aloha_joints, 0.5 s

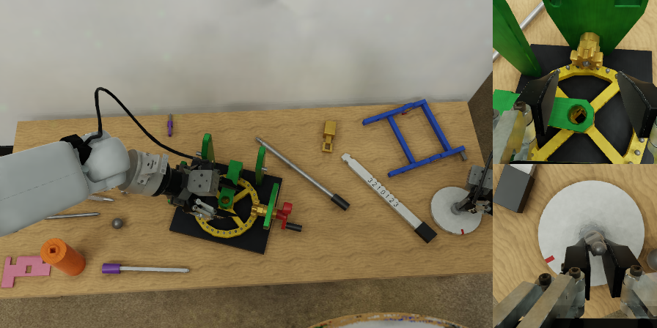R joints -126 -30 53 80 58 -6 -34, 432 -434 260, 11 23 -97, 88 -47 -1, 16. L joints 146 51 -80 -78 -54 -21 36, 455 48 301, -7 -75 -65, -98 18 -11, 54. Camera 129 45 1214, 41 -3 -91, -6 -100 0
[2.545, 0.891, -1.393, -1.360, -0.943, -0.363, 0.622, 0.55, -2.199, -0.522, 0.928, 1.392, 1.014, -0.108, -0.596, 0.16]

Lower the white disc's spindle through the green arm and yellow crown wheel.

[2.605, 0.698, -1.466, -1.548, -1.147, -0.519, 0.578, 0.29, -1.867, -0.267, 0.831, 1.744, 0.793, -0.224, -0.447, 0.00]
